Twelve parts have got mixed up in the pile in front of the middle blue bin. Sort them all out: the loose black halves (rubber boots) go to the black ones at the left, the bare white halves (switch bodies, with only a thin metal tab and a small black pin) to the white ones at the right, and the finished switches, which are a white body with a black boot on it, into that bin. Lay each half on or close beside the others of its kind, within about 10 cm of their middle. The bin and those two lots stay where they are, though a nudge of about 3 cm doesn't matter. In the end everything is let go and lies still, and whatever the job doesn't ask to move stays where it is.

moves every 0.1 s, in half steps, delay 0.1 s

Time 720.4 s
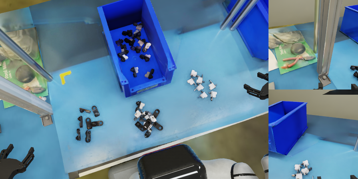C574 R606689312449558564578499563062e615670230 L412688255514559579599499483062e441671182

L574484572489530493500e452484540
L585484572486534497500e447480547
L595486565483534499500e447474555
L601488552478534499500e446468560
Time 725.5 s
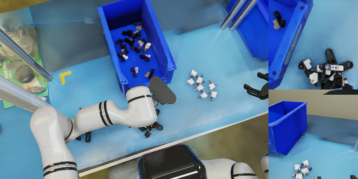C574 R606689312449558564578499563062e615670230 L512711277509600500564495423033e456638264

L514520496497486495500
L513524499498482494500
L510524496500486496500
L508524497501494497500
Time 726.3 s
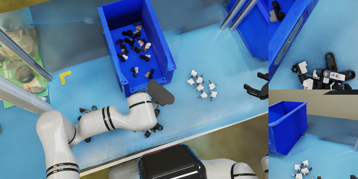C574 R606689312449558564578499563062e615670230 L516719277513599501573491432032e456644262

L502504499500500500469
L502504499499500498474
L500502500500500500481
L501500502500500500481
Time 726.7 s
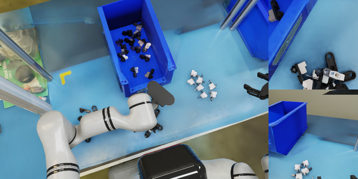C574 R606689312449558564578499563062e615670230 L516720276513599501573491432020e456644262

L494454502500500500481
L488408500e491442520
L495418503e498442520
L503450505
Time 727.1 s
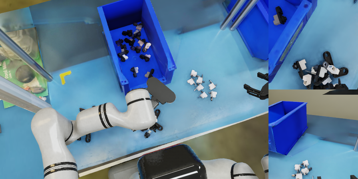C574 R606689312449558564578499563062e615670230 L516709276514599501573491432020e455639263

L506478501
L501492502
hold
hold
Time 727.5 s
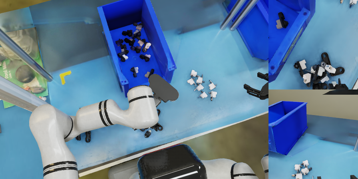C574 R606689312449558564578499563062e615670230 L516705277513599501572491432020e455635264

hold
L479504508e483500496
L428518524502498503490e442502482
L359540535505496508490e395504460
L306554523504496514490e366502433
L289560491499496517490e366498414
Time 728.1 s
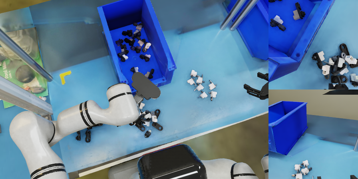C574 R606689312449558564578499563062e615670230 L498710280509600503572495430019e443635259

L312552465493496516490e391494413
L375534463495498510490e432494437
L447512484e472496470
L491502496
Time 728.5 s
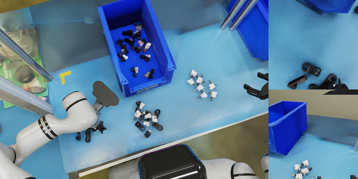C574 R606689312449558564578499563062e615670230 L466719275500600500573500431019e424634246

hold
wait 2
L501510502
L501518502
L499516498500500500514
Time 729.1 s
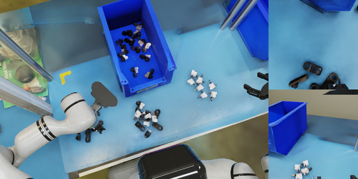C574 R606689312449558564578499563062e615670230 L466720275500600500573500431019e423635245

L500508500500500500511
L500502500500500500509
L502500499
L502474499
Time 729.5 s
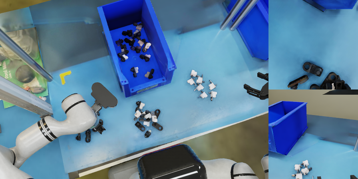C574 R606689312449558564578499563062e615670230 L466721275500600500573500431029e423635245

L502450499
L472436496500504500515
L443436489498510501515
L422440485499510503510
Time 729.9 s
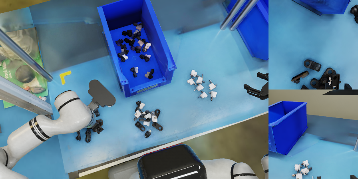C574 R606689312449558564578499563062e615670230 L464712275501600500570499429038e421630243

L421444484499510503500
L418448483499508503500
L420448482500508500500
L417448481498508501500
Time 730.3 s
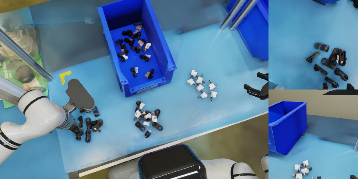C574 R606689312449558564578499563062e615670230 L449700272501600500563500422044e414621233

L417448481498508501500
L450470489
L481492493
hold
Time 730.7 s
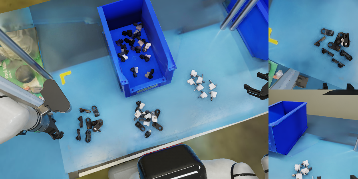C574 R606689312449558564578499563062e615670231 L436692270500600500560500420044e410614225

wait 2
R494500502498498501500e502498503
R476502508494492502500e510496515
R455502514487486501500e519490530
R437504516481480500500e526484545
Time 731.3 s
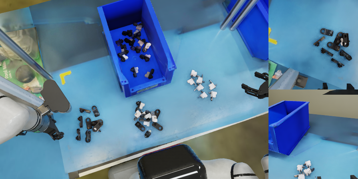C574 R602689312447560560576503565062e617669233 L437692269500600500560500420044e410614225

R426506514475474497500e530476559
R422510507470472493500e533468571
R429512500467474485500e533460579
R441516492465476477500e531452582
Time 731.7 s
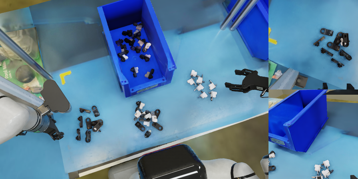C574 R587692314440571537564516575062e623664245 L437692269500600500560500420044e410614225

R459518491466480469500e526442586
R481516488469488463500e520436584
R503514489473494458500e514432579
R522508493478498454500e508428573
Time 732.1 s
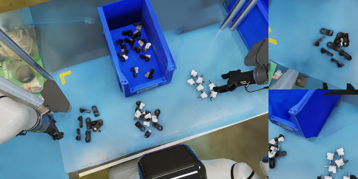C574 R579696311455589510561523576062e627653261 L437692269500600500560500420044e410614225

R538502500483504454500e503428564
R548496505491508456500e499430555
R551490510496510460500e498438542
R547486511498510466500e495446534
